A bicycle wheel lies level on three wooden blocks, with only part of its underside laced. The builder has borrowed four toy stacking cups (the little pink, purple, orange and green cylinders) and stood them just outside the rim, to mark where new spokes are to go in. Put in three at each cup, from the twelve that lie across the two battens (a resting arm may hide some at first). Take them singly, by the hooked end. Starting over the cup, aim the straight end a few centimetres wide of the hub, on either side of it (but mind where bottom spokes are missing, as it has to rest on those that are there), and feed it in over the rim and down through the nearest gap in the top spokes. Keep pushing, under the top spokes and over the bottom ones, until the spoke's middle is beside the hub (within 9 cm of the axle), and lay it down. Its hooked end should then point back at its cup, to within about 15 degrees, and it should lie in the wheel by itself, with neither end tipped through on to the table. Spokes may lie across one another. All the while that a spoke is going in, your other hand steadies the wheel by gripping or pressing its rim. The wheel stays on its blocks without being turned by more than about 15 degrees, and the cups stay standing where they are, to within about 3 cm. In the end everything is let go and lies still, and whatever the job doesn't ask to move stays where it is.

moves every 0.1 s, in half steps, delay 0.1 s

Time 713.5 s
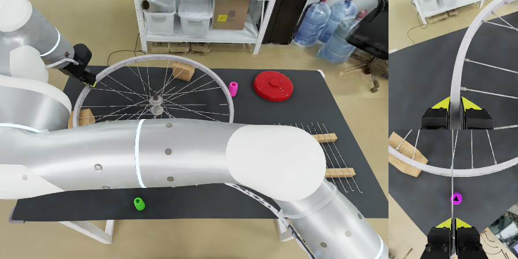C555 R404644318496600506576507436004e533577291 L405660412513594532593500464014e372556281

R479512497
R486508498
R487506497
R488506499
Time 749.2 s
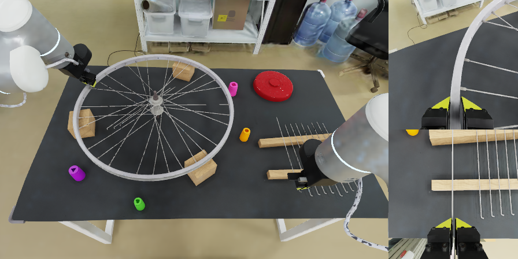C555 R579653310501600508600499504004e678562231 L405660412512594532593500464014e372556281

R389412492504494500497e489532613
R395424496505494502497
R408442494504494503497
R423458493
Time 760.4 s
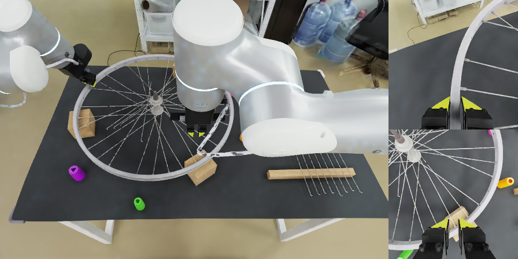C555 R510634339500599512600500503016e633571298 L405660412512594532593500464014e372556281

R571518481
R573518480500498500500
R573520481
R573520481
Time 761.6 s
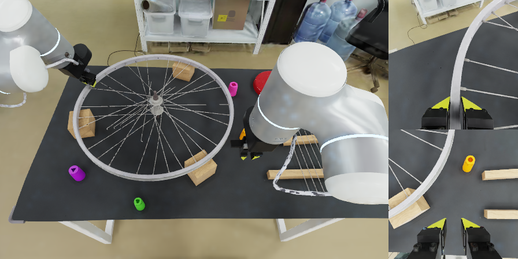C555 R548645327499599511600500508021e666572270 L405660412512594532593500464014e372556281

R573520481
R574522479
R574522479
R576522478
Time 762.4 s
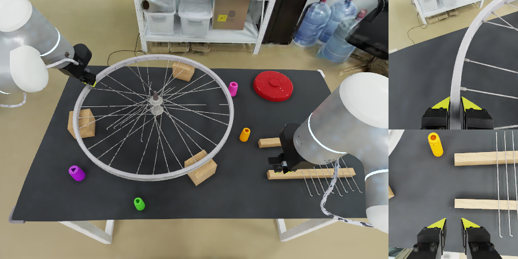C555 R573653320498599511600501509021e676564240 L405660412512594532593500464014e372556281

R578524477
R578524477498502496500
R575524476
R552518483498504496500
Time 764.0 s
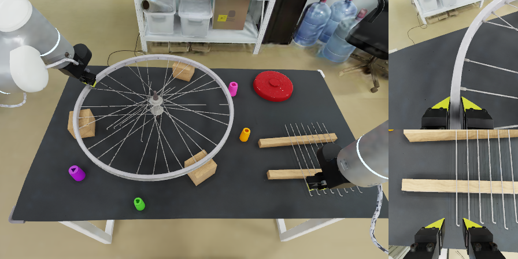C555 R599663313499599511600500508026e667544214 L405660412512594532593500464014e372556281

R509504496
R505502497
hold
hold
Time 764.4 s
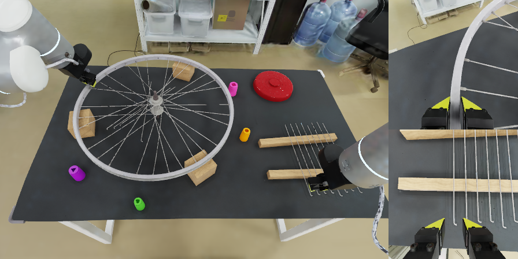C555 R600663312499599510600500508026e667544214 L405660412512594532593500464014e372556281

R504518503500500500485
R503530505500500500485
R499536503499500503491
R497530504
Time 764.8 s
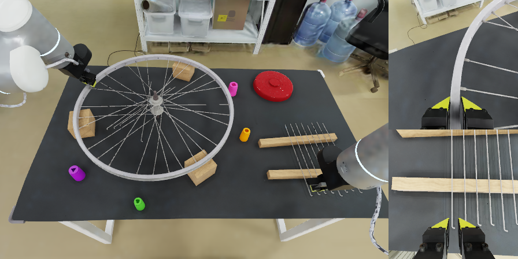C555 R601667313500599511600499509011e669547216 L405660412512594532593500464014e372556281

R498524501
R497520499
R498516501
R496514502
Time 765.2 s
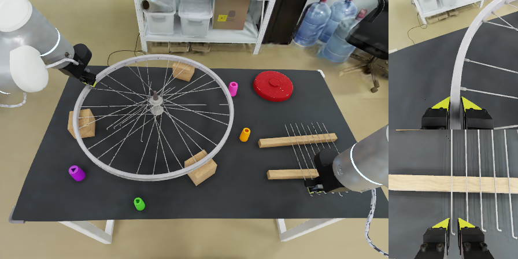C555 R601671313499599511600500509011e672551218 L405660412512594532593500464014e372556281

R496512502
R498508501
R498506501e513520503
R498500501500502500489e512516501
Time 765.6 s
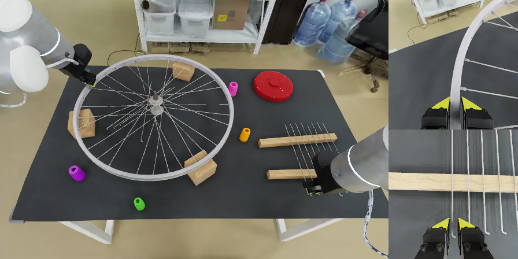C555 R601673313500599511600499509011e673553219 L405660412512594532593500464014e372556281

R496496502499502503489
R497496504
R499498503
hold
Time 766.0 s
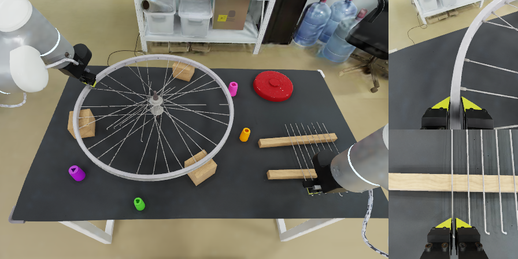C555 R601673313499599510600500508004e674553218 L405660412512594532593500464014e372556281

hold
R498484501
R498472501
R495454503
R487446502
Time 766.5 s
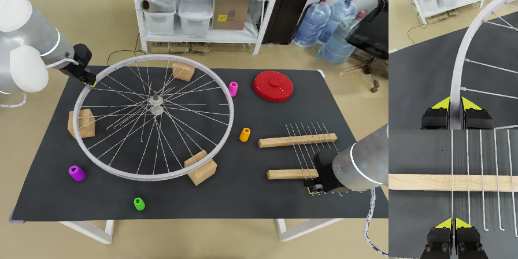C555 R600669313498600509600502507004e672551217 L405660412512594532593500464014e372556281

R456432497
R425420493
R400412492505494497497
R392410493506494499497
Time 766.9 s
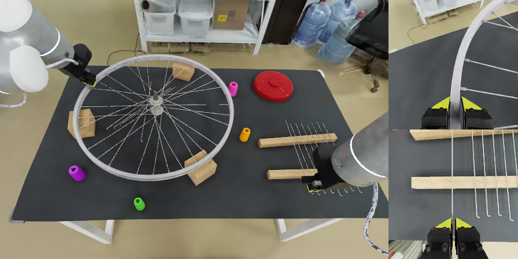C555 R590657310501600508600499505004e671550219 L405660412512594532593500464014e372556281

R386410494505492502497
R384410495505492502497e529564604
R394424497505492502497e517556610
R403440497504492503497
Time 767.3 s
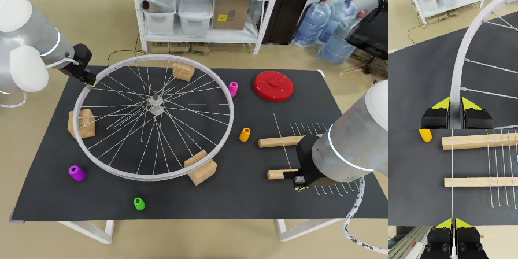C555 R572642307503600508600497505004e675558232 L405660412512594532593500464014e372556281

R414452493501494502497
R443468497501494502497
R443484497
R435498490
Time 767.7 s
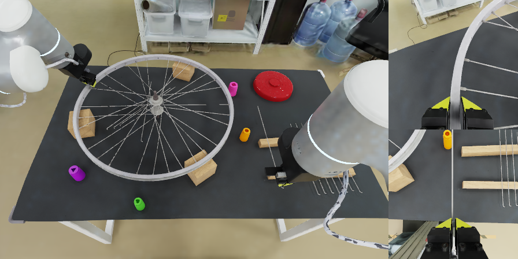C555 R560636306502600509600497505004e673563249 L405660412512594532593500464014e372556281

R423502485499496498497
R421502485
R420502486497496499497
R423504485
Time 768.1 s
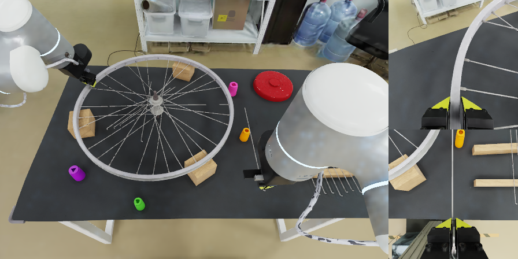C555 R547637303504600508600496505004e666566265 L405660412512594532593500464014e372556281

R423504485498496496497
R423506485
R421504485
R423506485496496497497
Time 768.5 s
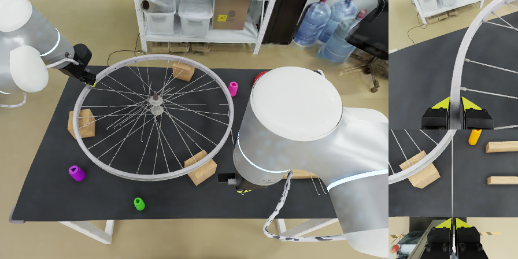C555 R532638301505600507600495505004e655567280 L405660412512594532593500464014e372556281

R426506485
R423504485
R425504484498498496497
R425506484
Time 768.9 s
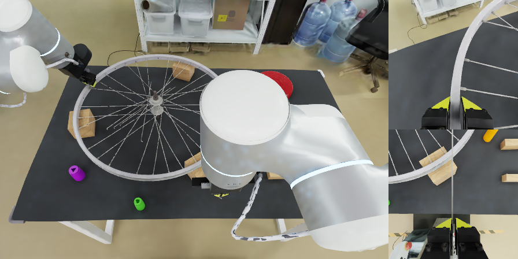C555 R519638298507600505600493505004e641567291 L405660412512594532593500464014e372556281

R423506485
R425506484499498498497
R425506484
R426506485498498496497
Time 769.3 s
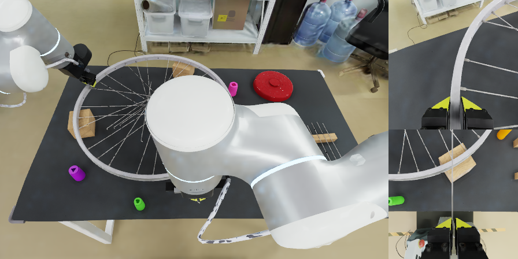C555 R505639295508600505600492505004e626566299 L405660412512594532593500464014e372556281

R426506485
R423504485
R425506484
R425506484499500498497
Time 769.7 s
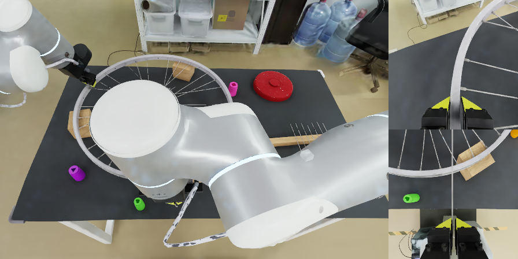C555 R491640293509600504599491505004e611566304 L405660412512594532593500464014e372556281

R425508484
R425508484
R428512485
R437516485
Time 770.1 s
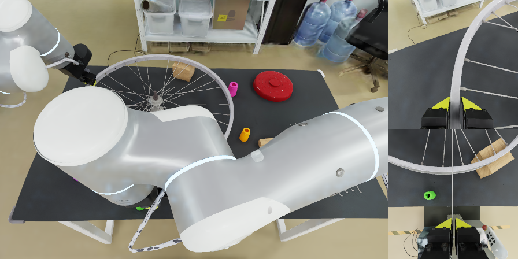C555 R477641290509599504599490505004e597565306 L405660412512594532593500464014e372556281

R452514488499498498497
R462514490
R466512495
R472512494
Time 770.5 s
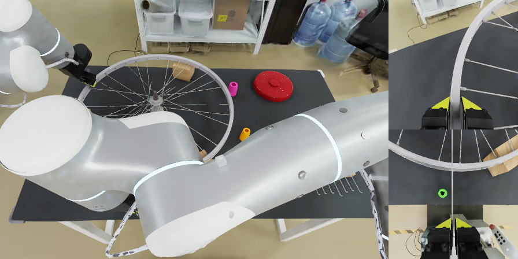C555 R469644289510599503599490506004e588566307 L405660412512594532593500464014e372556281

R477510494
R479508495
R483506497
R487504497
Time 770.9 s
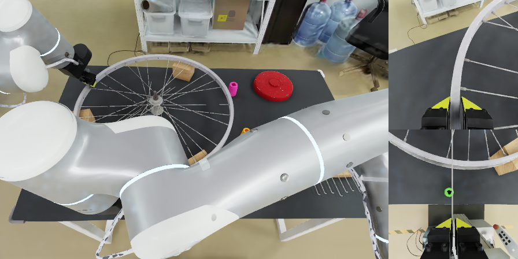C555 R466645288510599503599490506004e584567307 L405660412512594532593500464014e372556281

R489504496
R487506497
R487506497
R490504498
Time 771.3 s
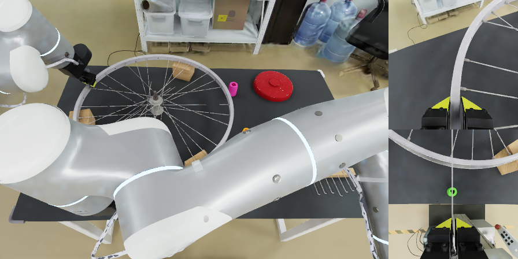C555 R464646287510599503599490506004e582567307 L405660412512594532593500464014e372556281

R495502498
hold
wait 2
R495510518496500500497
R496518538492500502497
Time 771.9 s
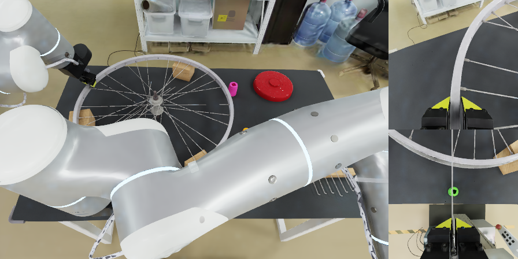C555 R463647288510599503599490507004e581568307 L405660412512594532593500464014e372556281

R497524553493504504497
R501526555495504503497
R500520563497502504497
R498514572500502504497
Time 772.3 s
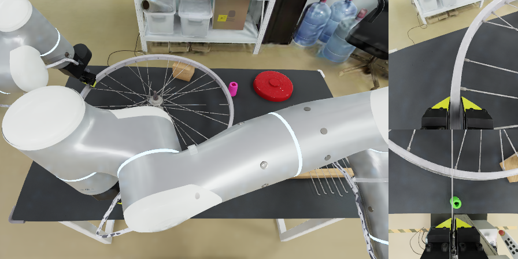C555 R462650298507600500599493507004e583572309 L405660412512594532593500464014e372556281

R501508555
R502508557500504504497
R497508566
R502508553
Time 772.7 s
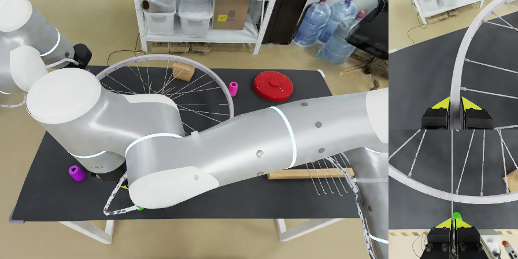C555 R461652310504600500600496507004e585574310 L405660412512594532593500464014e372556281

R501506555500504504497
R498504563
R503506550
R502512548504504503497
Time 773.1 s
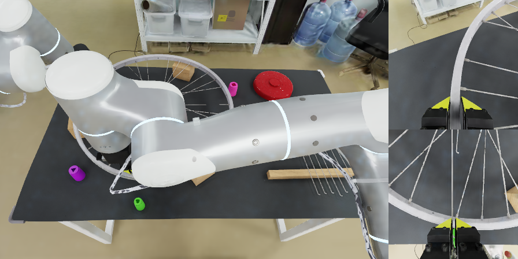C555 R461652321502600500600498505004e586577311 L405660412512594532593500464014e372556281

R499516552506500504497
R502522559505500502497
R503522561505502502497
R501520560504502500497
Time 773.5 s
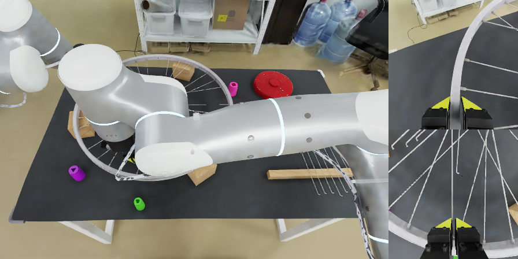C555 R460655331499600506600500506004e586579311 L405660412512594532593500464014e372556281

R501520560504502500497
R500518558
R503516550502502499497
R501514542
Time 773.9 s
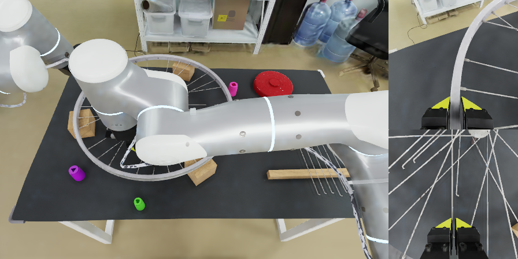C555 R460657342499600508600500505004e585581312 L405660412512594532593500464014e372556281

R499516530504502500497
R499520521506500499497
R502522513
R502520508502500499497
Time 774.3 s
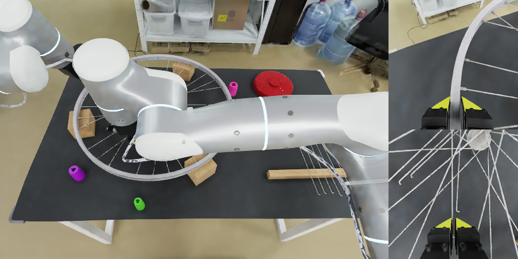C555 R459660347500599511600500505004e584582312 L405660412512594532593500464014e372556281

R503514510
R504512507503500501497
R502512508
R504510509
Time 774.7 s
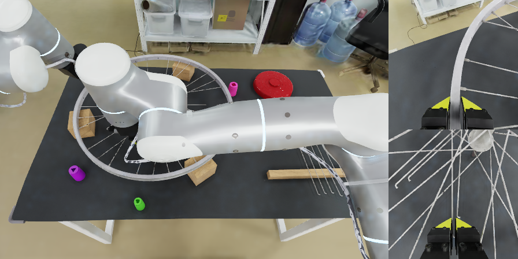C555 R459662349499599513600500505004e584583312 L405660412512594532593500464014e372556281

R503508510
R502504508
R502504504
hold
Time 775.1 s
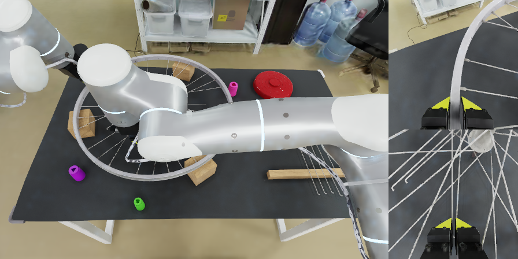C555 R459663350499599513600500505004e584584313 L405660412512594532593500464014e372556281

hold
hold
hold
hold
R500500500500500500514
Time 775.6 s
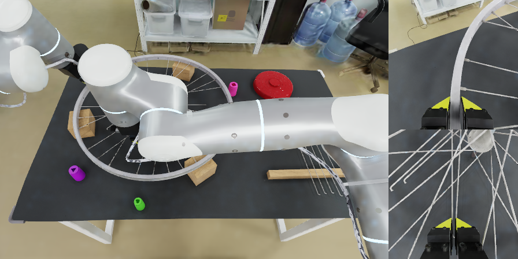C555 R460663350499599513600500505004e584584313 L405660412512594532593500464014e372556281

R500500500500500500508
hold
hold
hold
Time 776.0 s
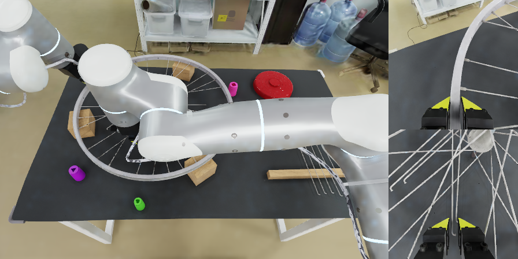C555 R460663350499599513600500505012e584584313 L405660412512594532593500464014e372556281

hold
hold
R499484498
R499468498
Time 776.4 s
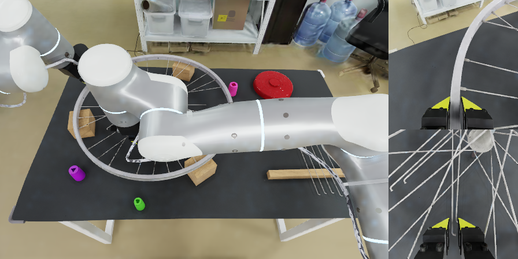C555 R460663350500599513600500505012e584583312 L405660412512594532593500464014e372556281

R502442495
R505422493
R538410486
R568408480
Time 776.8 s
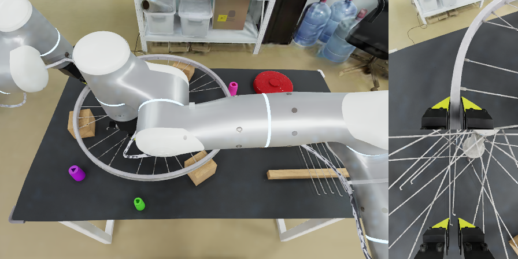C555 R463652347500599512600499505012e589579311 L405660412512594532593500464014e372556281

R589410481
R597412483
R598414482
R598414481
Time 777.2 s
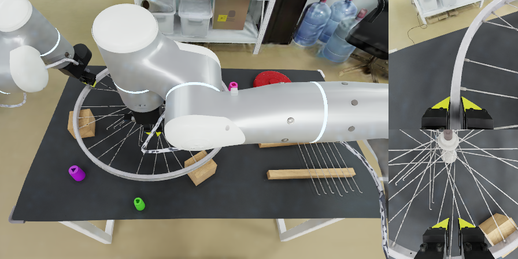C555 R480637343500599512600499505012e604571308 L405660412512594532593500464014e372556281

R580434485
R560454490
R561484488500498500500
R570502483
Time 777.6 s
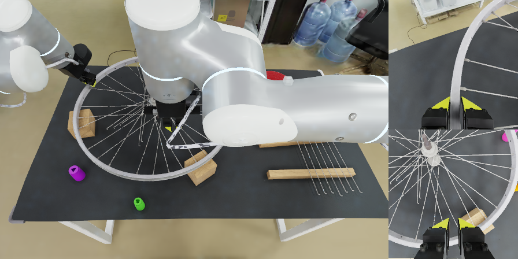C555 R493628340499599513600500506012e618567303 L405660412512594532593500464014e372556281

R574512483
R574516483
R574518483500500500504
R574518483
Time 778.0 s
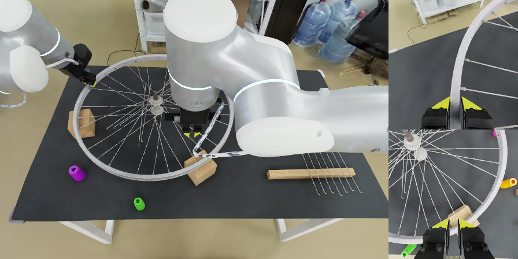C555 R506632337499599512600500507013e630568298 L405660412512594532593500464014e372556281

R574518483
R574516483
R574518483
R573518484499500498500
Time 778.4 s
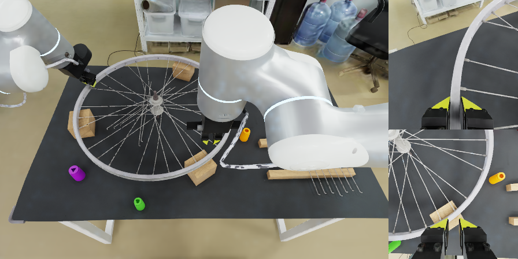C555 R520635334499599512600501507015e643569292 L405660412512594532593500464014e372556281

R573518481
R572518482
R574518483500500500505
R574520483500500500505
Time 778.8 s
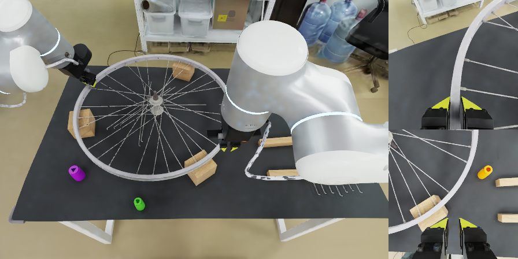C555 R533639331499599511600500508017e654570283 L405660412512594532593500464014e372556281

R574518483
R574520483
R574518483
R575520481
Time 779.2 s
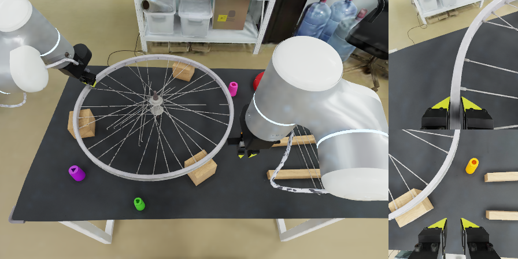C555 R546643328498599511600501509020e664570271 L405660412512594532593500464014e372556281

R575520481
R576520482499500498500
R576520482
R576520482
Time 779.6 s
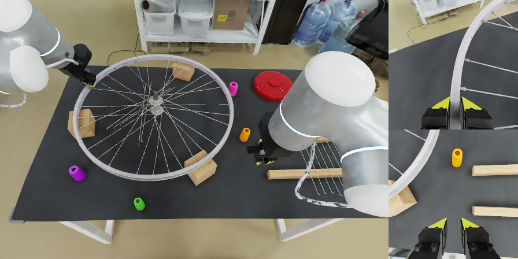C555 R559647325498599511600501510020e671567258 L405660412512594532593500464014e372556281

R575520481499502498505
R577522480499502498505
R578522481
R580522481
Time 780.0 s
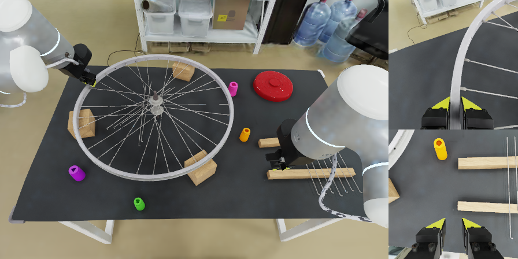C555 R571651322497599511599502511024e675563242 L405660412512594532593500464014e372556281

R577522480
R577522480500504496500
R579522479498504496500
R578524477
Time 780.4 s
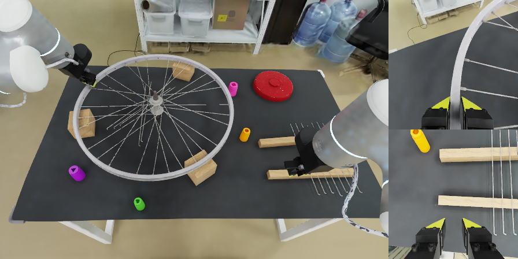C555 R584655319497599511599502511024e674555227 L405660412512594532593500464014e372556281

R579524479498504496500
R574526479497504495500
R554520482497506495500
R542518486
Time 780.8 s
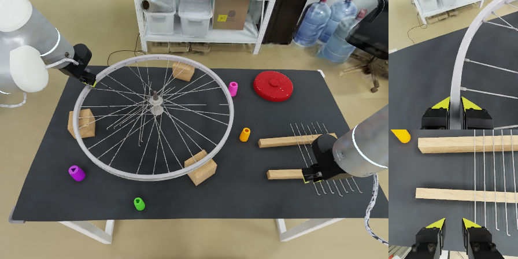C555 R596659316498599510600501509024e669546217 L405660412512594532593500464014e372556281

R535514489
R536516487
R530514489
R524512490
